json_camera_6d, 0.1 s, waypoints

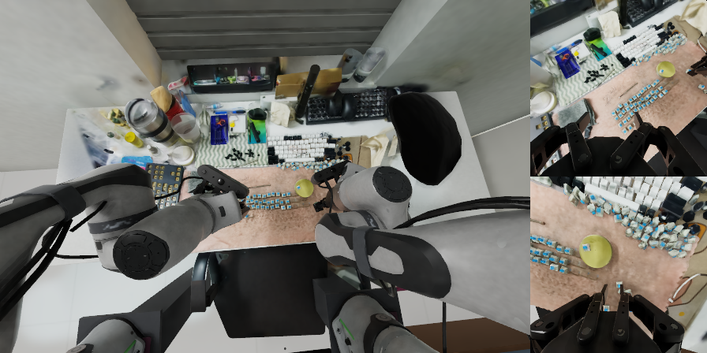R 212 92 681, -4 23 97, 92 -36 12, 28. L -104 55 591, 18 -14 97, 86 51 -8, 88. Camera 714, 4 -21 -98
{"right": {"position": [0.212, 0.092, 0.681], "rotation": [-0.381, -0.904, 0.195, 0.924, -0.364, 0.119], "gripper": 0.028}, "left": {"position": [-0.104, 0.055, 0.591], "rotation": [0.486, -0.848, -0.211, 0.856, 0.511, -0.083], "gripper": 0.088}}

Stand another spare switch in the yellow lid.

{"right": {"position": [0.253, 0.120, 0.667], "rotation": [-0.392, -0.902, 0.181, 0.919, -0.374, 0.127], "gripper": 0.027}, "left": {"position": [-0.103, 0.055, 0.591], "rotation": [0.497, -0.840, -0.218, 0.848, 0.524, -0.085], "gripper": 0.088}}
